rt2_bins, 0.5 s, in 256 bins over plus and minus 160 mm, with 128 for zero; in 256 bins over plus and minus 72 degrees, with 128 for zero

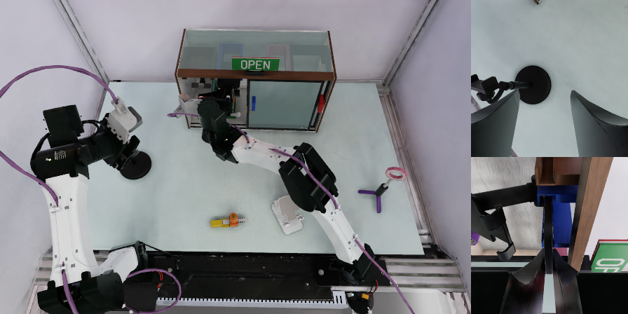R 499 50 246, 100 -4 -1, 1 -1 100, 6. L 263 302 286, 69 -41 -59, -66 -70 -28, 51. Camera -169 6 955, 51 2 -86, 2 -100 -2

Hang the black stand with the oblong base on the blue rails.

0 138 128 128 128 128 128 255 128 128 128 128 128 128 102
